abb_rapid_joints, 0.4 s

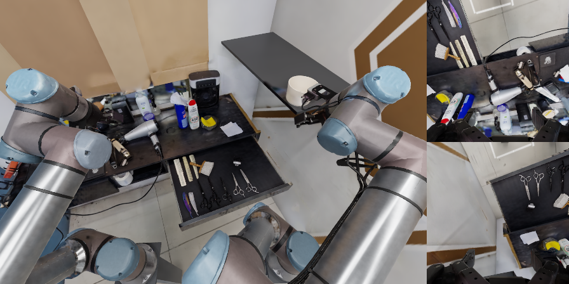R joints 44 -127 110 -94 -71 -40, 370 -369 438, 49 -2 -87, 3 100 -1, 88. L joints 74 -122 110 -106 -81 -17, 402 372 430, 49 2 -87, -7 100 -2, 88. Camera -88 -5 921, 62 -2 -78, -3 -100 0
T_ROB_R: MoveAbsJ [44.2,-127.3,109.7,-94.2,-70.7,-39.9], vmax, fine, tool0;
T_ROB_R: g_MoveTo 87.6;
T_ROB_L: MoveAbsJ [74.0,-122.3,110.4,-105.9,-81.3,-17.2], vmax, fine, tool0;
T_ROB_L: g_MoveTo 87.6;

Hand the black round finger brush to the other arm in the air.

T_ROB_L: MoveAbsJ [82.1,-99.3,104.5,-120.9,-80.4,-20.1], vmax, fine, tool0;
